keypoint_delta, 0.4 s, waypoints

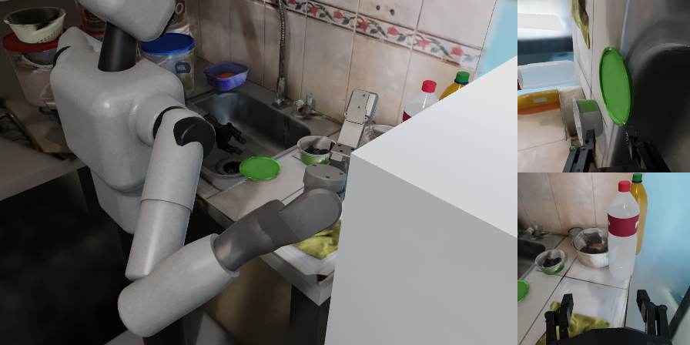R 195 483 741, 42 27 86, 89 2 -45, 72. L -55 747 1178, 81 31 -49, -29 95 12, 36. Camera 949, 0 58 81, 100 0 0

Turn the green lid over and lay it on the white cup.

L488536499498483484487490482
